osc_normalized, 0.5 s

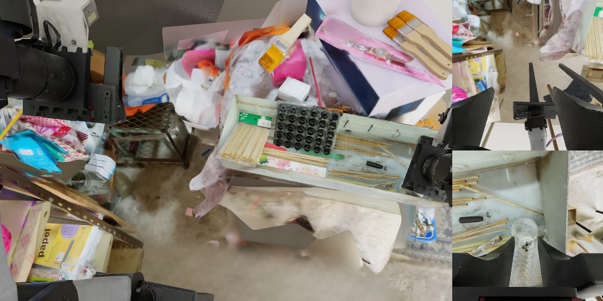R 312 -296 82, 43 -20 -88, -26 -96 9, 34. L 272 280 310, 49 2 -87, 2 -100 -1, 87. Camera 58 0 716, 39 14 -91, 17 -98 -8

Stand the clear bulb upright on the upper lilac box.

[0.010, 0.000, 0.019, -0.003, -0.017, -0.004, 0.63, 0.000, 0.000, 0.000, 0.000, 0.000, 0.000, -1.00]
